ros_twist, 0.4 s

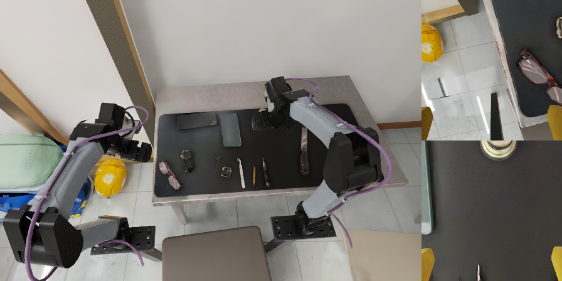R 357 -247 127, 34 -2 -94, 0 -100 2, 92. L 258 261 162, 32 -8 -94, -26 -97 0, 92. Camera -150 9 861, 53 -2 -85, -7 -100 -2

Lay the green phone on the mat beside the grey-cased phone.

right_twist: {linear: {x: -0.086, y: -0.184, z: 0.050}, angular: {x: 0.00, y: 0.01, z: -0.15}}
right_gripper: {position: 0.093}
left_twist: {linear: {x: 0.000, y: 0.000, z: 0.000}, angular: {x: 0.00, y: 0.00, z: 0.00}}
left_gripper: {position: 0.093}
